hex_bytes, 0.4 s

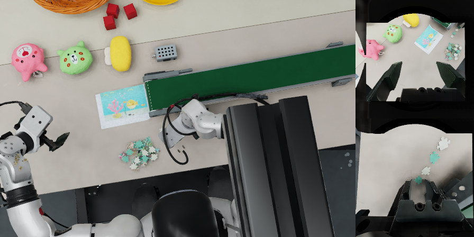R 34 1226 175, -1 100 -1, -63 0 78, 28. L -306 1085 157, 41 77 49, 77 -1 -64, 76. Camera 1240, 0 99 16, 100 0 0

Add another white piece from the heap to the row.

AA585770A84470A94DA46800800800800800800130
